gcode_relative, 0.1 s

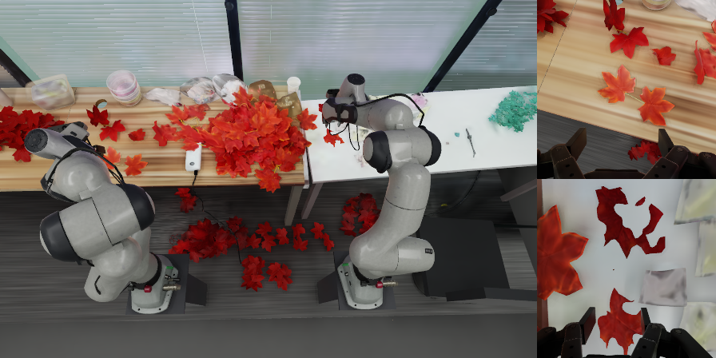R 692 -374 58, 7 3 -100, 7 -100 -3, 58. L 420 658 248, 37 10 -92, 26 -97 0, 87. Camera -175 -14 1323, 41 -3 -91, -2 -100 2

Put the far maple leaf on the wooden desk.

T1 G91 G1 X1.1 Y4.5 Z0.6 A0.6 B-1.4 C3.8 S58.1
T2 G91 G1 X0.0 Y0.0 Z0.0 A0.0 B0.0 C0.0 S87.8
